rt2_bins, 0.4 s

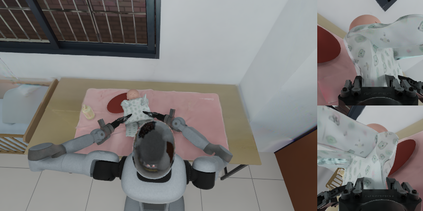R 521 113 160, 43 87 -23, 48 -44 -76, 47. L 484 235 160, 77 -57 -27, -23 -65 72, 49. Camera -190 -15 1308, 56 2 -83, 6 -100 2

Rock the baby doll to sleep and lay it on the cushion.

0 127 170 110 134 123 139 212 121 169 111 134 124 140 208
